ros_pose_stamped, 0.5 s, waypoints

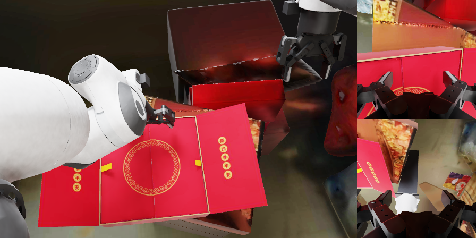R 455 -305 284, -51 0 -86, 6 -100 -4, 85. L 426 56 103, 4 -35 -94, 2 -94 35, 85. Camera 83 12 849, 44 -2 -90, -6 -100 0
right_pose: {position: {x: 0.4553, y: -0.3048, z: 0.2837}, orientation: {x: -0.964, y: -0.034, z: 0.263, w: 0.010}}
right_gripper: {position: 0.0848}
left_pose: {position: {x: 0.4263, y: 0.0565, z: 0.1031}, orientation: {x: 0.984, y: 0.012, z: 0.020, w: 0.177}}
left_gripper: {position: 0.0848}

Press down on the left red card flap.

right_pose: {position: {x: 0.4398, y: -0.3319, z: 0.2897}, orientation: {x: -0.976, y: -0.030, z: 0.215, w: 0.016}}
right_gripper: {position: 0.0850}
left_pose: {position: {x: 0.4333, y: 0.0491, z: 0.1009}, orientation: {x: 0.981, y: 0.020, z: 0.019, w: 0.189}}
left_gripper: {position: 0.0850}
